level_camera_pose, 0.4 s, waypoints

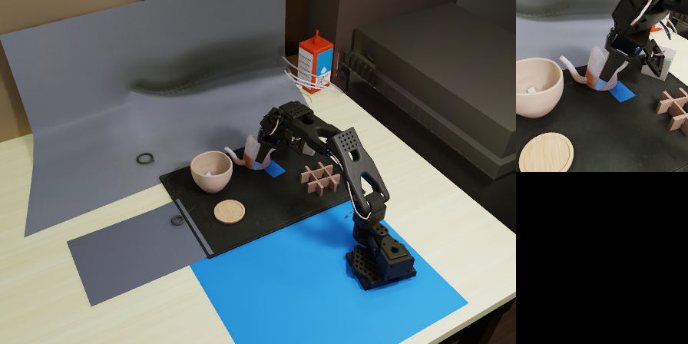R 4 705 897, -33 82 47, 25 -41 88, 78. Camera 758, 0 66 75, 100 0 0
R501676474467582547525459588078

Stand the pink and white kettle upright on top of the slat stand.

R500678474467581548525459588034
